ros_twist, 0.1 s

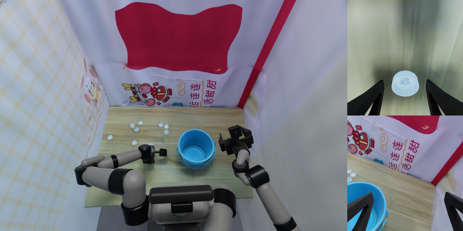R 281 -246 429, 93 6 -35, 17 -94 29, 89. L 331 156 18, 0 0 -100, -100 0 0, 53. Camera -106 23 1179, 54 -2 -84, -5 -100 -1

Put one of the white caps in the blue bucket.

right_twist: {linear: {x: 0.000, y: 0.000, z: 0.000}, angular: {x: 0.00, y: 0.00, z: 0.00}}
right_gripper: {position: 0.089}
left_twist: {linear: {x: -0.003, y: 0.001, z: -0.010}, angular: {x: 0.02, y: 0.04, z: 0.00}}
left_gripper: {position: 0.041}
